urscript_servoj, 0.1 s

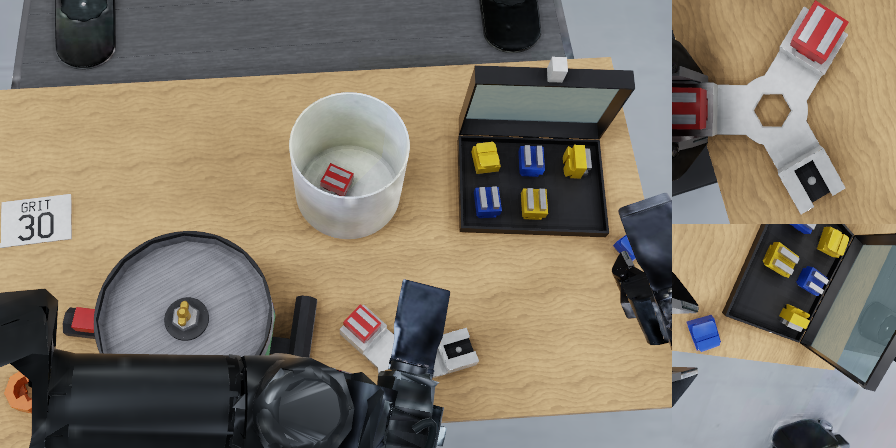R joints 18 -46 7 -119 -34 50 -24, 390 -373 99, 68 -18 -71, 16 -91 38, 42. L joints -49 11 -102 -90 120 13 71, 247 -84 33, 16 -5 -99, -30 -96 0, 40. Camera 121 -14 895, 39 -3 -92, -7 -100 0
servoj([0.3104, -0.8045, 0.1290, -2.0821, -0.6012, 0.8655, -0.4262]) # right
rq_move(155) # right
servoj([-0.8498, 0.1891, -1.7720, -1.5756, 2.0980, 0.2264, 1.2393]) # left
rq_move(160) # left

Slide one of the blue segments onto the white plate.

servoj([0.3689, -0.5818, -0.0745, -2.0489, -0.7729, 0.7878, -0.4865]) # right
rq_move(254) # left
